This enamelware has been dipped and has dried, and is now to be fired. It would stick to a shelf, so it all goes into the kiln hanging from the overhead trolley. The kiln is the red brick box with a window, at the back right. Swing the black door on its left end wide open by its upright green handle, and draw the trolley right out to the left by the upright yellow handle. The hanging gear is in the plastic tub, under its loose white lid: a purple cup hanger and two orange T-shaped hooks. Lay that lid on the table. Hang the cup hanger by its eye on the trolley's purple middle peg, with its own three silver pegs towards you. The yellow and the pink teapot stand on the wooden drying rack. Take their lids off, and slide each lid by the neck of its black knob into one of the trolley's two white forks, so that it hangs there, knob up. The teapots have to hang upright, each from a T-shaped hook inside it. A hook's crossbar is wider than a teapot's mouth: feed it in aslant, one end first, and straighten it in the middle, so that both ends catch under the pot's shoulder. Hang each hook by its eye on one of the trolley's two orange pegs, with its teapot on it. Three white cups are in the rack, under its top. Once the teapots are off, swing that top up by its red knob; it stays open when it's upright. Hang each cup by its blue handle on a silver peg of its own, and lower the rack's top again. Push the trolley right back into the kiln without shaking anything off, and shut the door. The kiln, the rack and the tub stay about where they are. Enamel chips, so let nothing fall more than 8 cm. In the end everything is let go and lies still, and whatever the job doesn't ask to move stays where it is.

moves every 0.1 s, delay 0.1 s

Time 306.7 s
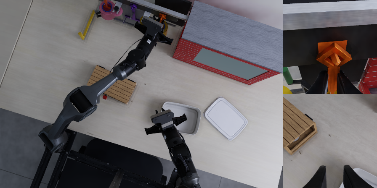C583 R520760264477570568595499532020 L522754356543538582589500454011

hold
hold
L500500500500499500516
L500500500500499500516
L500500500500499500512
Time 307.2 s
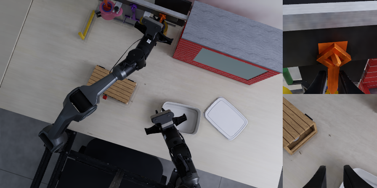C583 R520760264477570568595499532020 L522754356543537582589500453025

hold
L500502499
L499502500
L499502500
